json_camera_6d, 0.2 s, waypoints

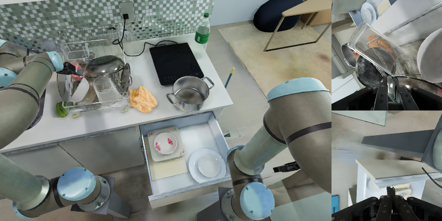R 532 284 909, -55 43 71, -80 -2 -60, 0. L -429 -185 935, 68 16 71, -73 8 68, 13. Camera 949, 2 -55 -84
{"right": {"position": [0.532, 0.284, 0.909], "rotation": [0.249, 0.902, -0.353, -0.797, -0.016, -0.604], "gripper": 0.000}, "left": {"position": [-0.429, -0.185, 0.935], "rotation": [-0.054, 0.984, -0.173, -0.731, 0.079, 0.678], "gripper": 0.013}}

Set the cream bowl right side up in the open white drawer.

{"right": {"position": [0.532, 0.284, 0.909], "rotation": [0.247, 0.900, -0.360, -0.800, -0.020, -0.600], "gripper": 0.000}, "left": {"position": [-0.437, -0.171, 0.942], "rotation": [-0.154, 0.966, -0.207, -0.800, 0.001, 0.600], "gripper": 0.015}}
